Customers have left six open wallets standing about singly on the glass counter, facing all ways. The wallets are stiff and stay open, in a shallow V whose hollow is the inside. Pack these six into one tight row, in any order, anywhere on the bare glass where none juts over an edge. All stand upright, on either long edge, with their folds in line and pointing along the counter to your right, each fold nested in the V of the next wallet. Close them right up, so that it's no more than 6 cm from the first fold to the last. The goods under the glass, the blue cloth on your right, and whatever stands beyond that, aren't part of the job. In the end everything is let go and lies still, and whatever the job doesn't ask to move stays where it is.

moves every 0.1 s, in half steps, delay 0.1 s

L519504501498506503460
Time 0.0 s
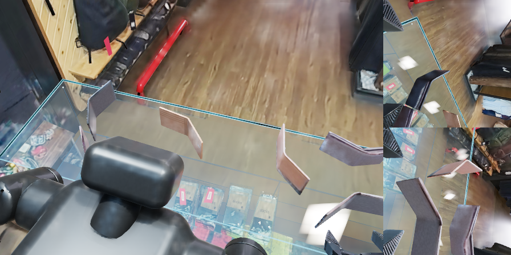C551 R598686321499558581600502500103e545695234 L366652412563557552564500423104e345664319

L540510501496510507460
L583520502490522515460
L610526504486528522460e486446529
L629530505485534526466e486434543
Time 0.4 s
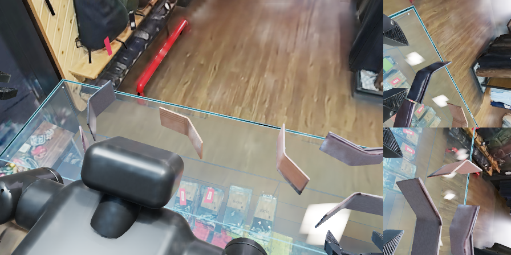C551 R598686321499558581600502500103e545695234 L378654413564563543556500417063e345661322

L629536502484534528477
L633536502486536529488
L632532504490536529500
L635532503493536529500
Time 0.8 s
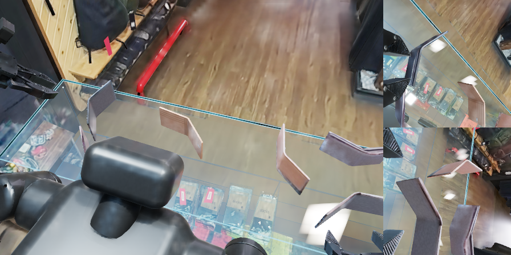C551 R598686321499558581600502500103e545695234 L404661413558578522535500406035e344648336

L633532502493536529500
L633530502494536530500
L632530504496536531500
L630532503498536532500
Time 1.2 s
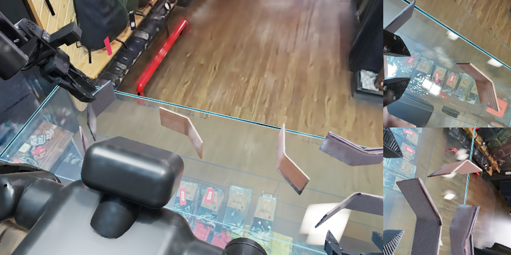C551 R598686321499558581600502500103e545695234 L431667414545589506511500401035e353633357

L630532503499536531500
L633534502502536530500
L633536502503536531500
L634536501503536531500
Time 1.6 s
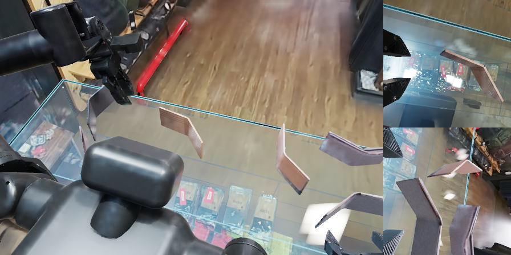C551 R598686321499558581600502500103e545695234 L457673416525597498487501401035e375619378

L633534500504536529500
L615530500507530526500
L598526501507526522500
L568518499504518515500
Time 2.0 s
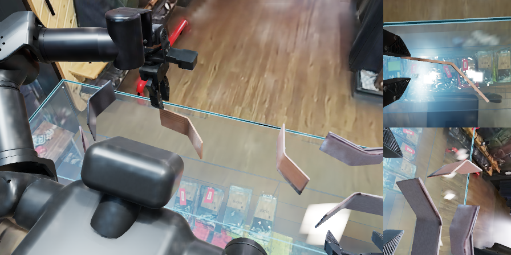C551 R598686321499558581600502500103e545695234 L481678417506600498465501406035e403611388

L544514498503512509500
L521508502502506504500
L506504499
hold
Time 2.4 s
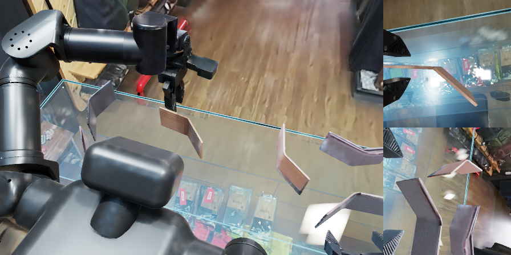C551 R598686321499558581600502500103e545695234 L489680417501600500458500409035e415610389

hold
L500504500
L501508498500502500500
L501528498500504500500
L501546498
L499560497
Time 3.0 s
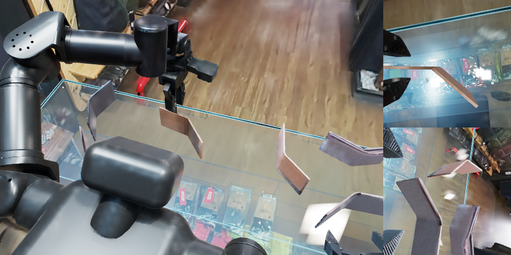C551 R598686321499558581600502500103e545695234 L489682417501600501457501410035e415611390

L498566499
L498554499
L498542496
L498522499
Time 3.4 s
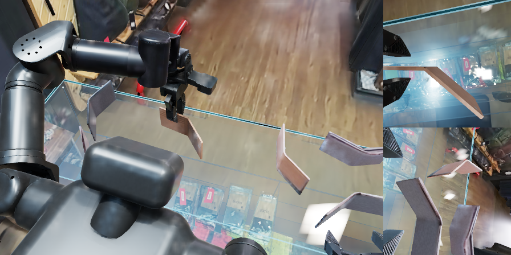C551 R598686321499558581600502500103e545695234 L489695417501600500456501410035e415617392

L498508499
hold
hold
L499500502500502500466
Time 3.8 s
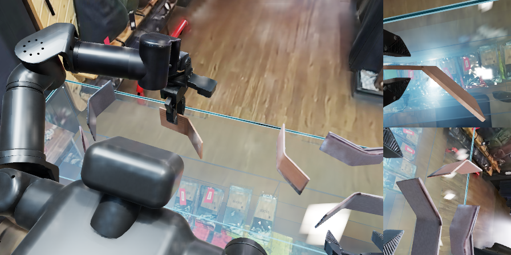C551 R598686321499558581600502500103e545695234 L489697416500600500456500410035e415619392

L499498502500502500466
L498498499500500500476
L500498500500500500494
L500492500
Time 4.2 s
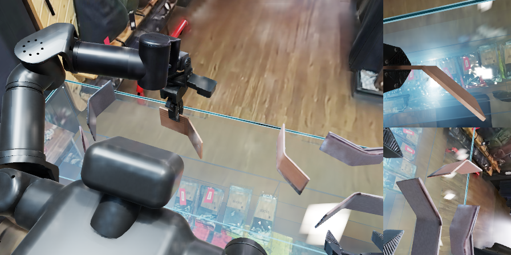C551 R598686321499558581600502500103e545695234 L489697417500600500455500410005e415619392

L500484500
L502460501502504501500
L503438499502508501496
L510444492503538499496
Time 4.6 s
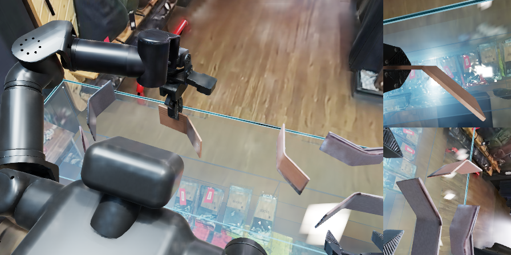C551 R598686321499558581600502500103e545695234 L489692416500600499454499411005e414616392

L515462481501568498496
L508484477500576500496
L507494478500576500496
L509500475500576500496
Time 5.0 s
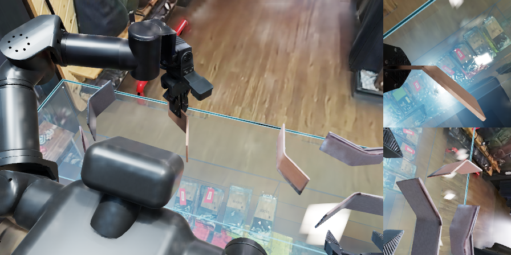C551 R598686321499558581600502500103e545695234 L492685412500600500422500438005e411613390

L511504476500574500496
L508530481500558500496
L506556487500540500496
L501556491497520501496
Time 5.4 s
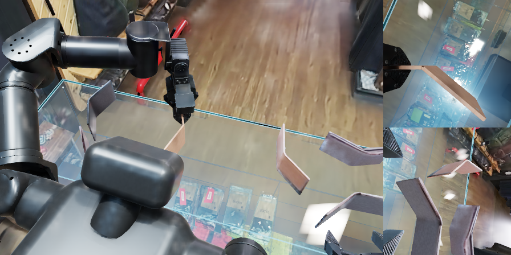C551 R598686321499558581600502500103e545695234 L494688407501600501401501489005e410617392

L501544496
L501526498
L501516498
L501506498
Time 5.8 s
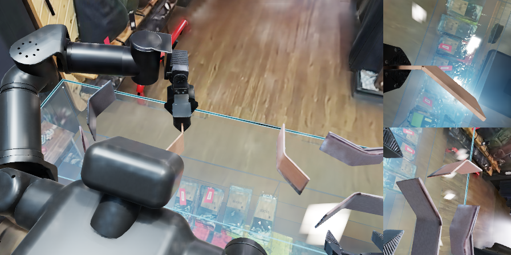C551 R598686321499558581600502500103e545695234 L494696407501600500400501494005e410621393

hold
hold
hold
R499482502500500500460 L501500498500500500516
R501462503500498500460 L501500498500500500516
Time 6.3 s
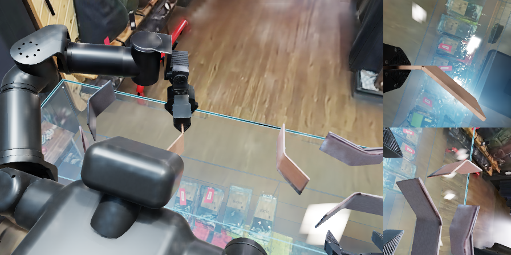C551 R598686321499558581600502500103e545695234 L494696407501600500400501494005e410621393

R499450540486476496460 L501492498500500500513
R498452575474458495460e663382508 L502482501500500500506
R491464607464448493467e675350537 L502456501
R494480614458448487477 L502432501
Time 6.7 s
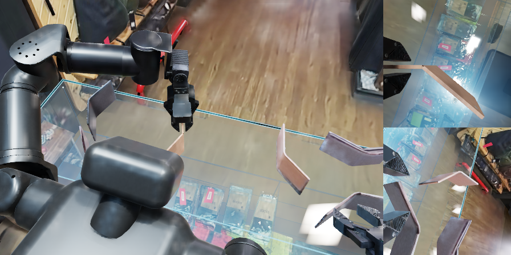C551 R597678329487565575599502515057e565683235 L494695406500600499400500494019e410620393

R478488615461462486489 L474420502
R470492610465480484500 L445418504498500499500
R469494583473494487500 L401444508494498498500
R481492557482506488500 L375472510494498498500e387494468
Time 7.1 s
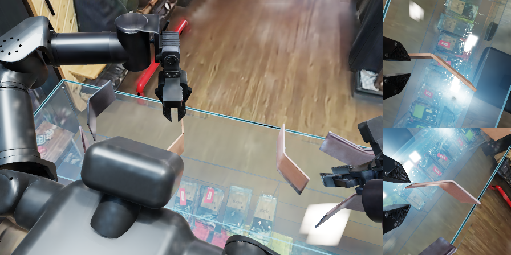C551 R592676352476584549591502541034e592651253 L489682406499600498400499495020e405616391

R486492543488514489500 L362486509491498499500e382502460
R487494542487518491500e484344538 L362484509492498497500
R481502540486522493500e481368554 L363484507492496497500
R476512537486522493500 L362486504492496497500
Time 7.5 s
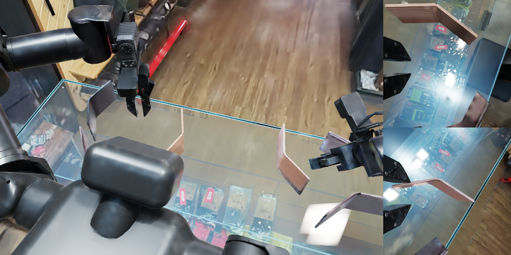C551 R586675363484590541594501533034e593619262 L459677407500600492400499496020e381618382

R477516530486524496500 L364486505492496497500
R473514533488526497500 L364488505492496497500e425526443
R468514534488530497500 L366488507492496497500e439502440
R466518533486534496500 L366484507492496497500
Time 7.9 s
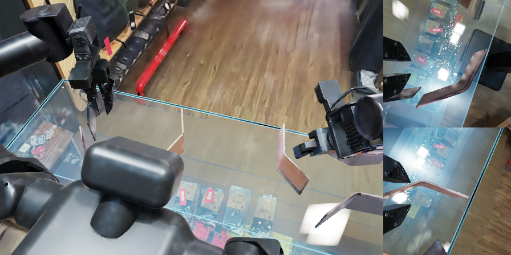C551 R579677371493593535599502515034e588602275 L431676407500599485400499496020e365623372

R470518530486534496500 L386480508497496498500
R472518527487534498500 L401478511498496499500
R481516518491526499500 L435478512
R491512511494516498500 L458484508
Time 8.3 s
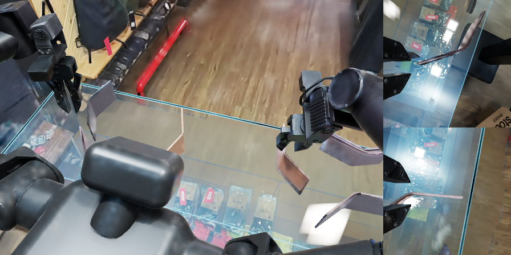C551 R571679377501596528600501490034e580591287 L410674407501598479400500495020e358618363

R495508504496508499500 L481492504
R501504503 L493494503e504486498
L499496502e504488501
L499496502
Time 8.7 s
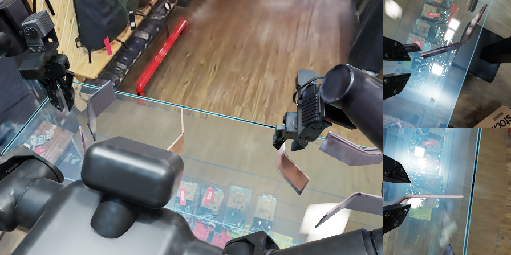C551 R570681378503597525599501485034e577588290 L406673408502598480400500494020e358616361

hold
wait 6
R506502516
R511504534500502500500
R513524542500504500500
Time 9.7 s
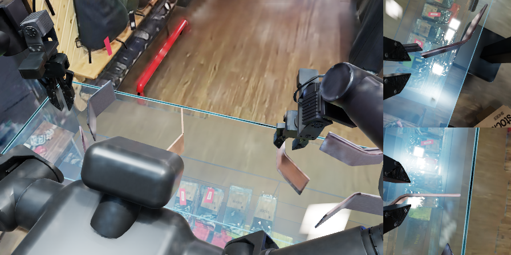C551 R571681380503597526599501484034e577589292 L406673408501598480400500494020e358615361

R513542545
R508558524
R498564506
R495554497
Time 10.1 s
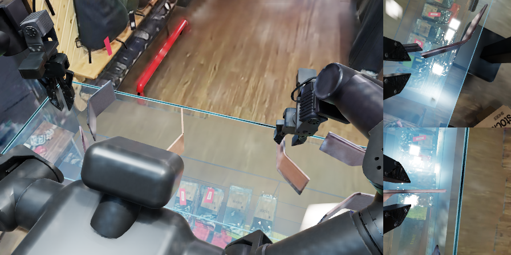C551 R574688388505596526598500482034e576591300 L406673408501598481400500494020e358615361

R496540495
R499520497
R499508497
hold
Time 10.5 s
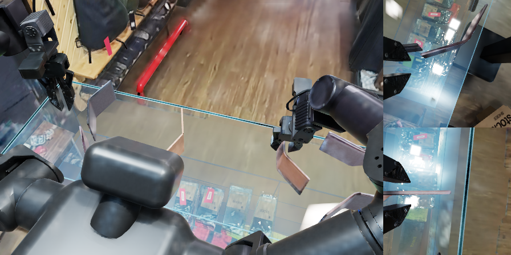C551 R573696387504597525598501483034e578594301 L406673408501598481400500494020e358615361

hold
hold
R498500499500502500465
R498500499500502500465
R498500499500500500476
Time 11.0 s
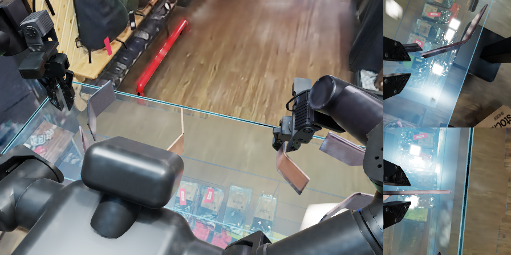C551 R573696387504597525598501482015e578594301 L406673408501598481400500494020e358615361

R500498500500500500494
R500490500500500500495
R500482500500500500495
R496458502501494498495
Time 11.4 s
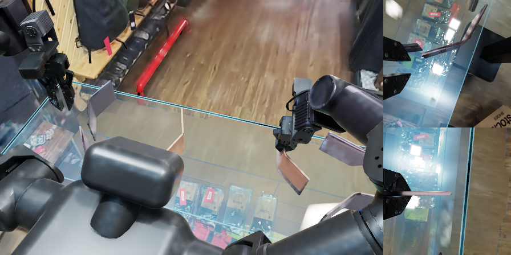C551 R573695387504597525598501482005e578594301 L406673408501598481400500494020e358615361

R492438502501490498495
R465444506503462499495
R439462505503436499495
R422482501501428503495
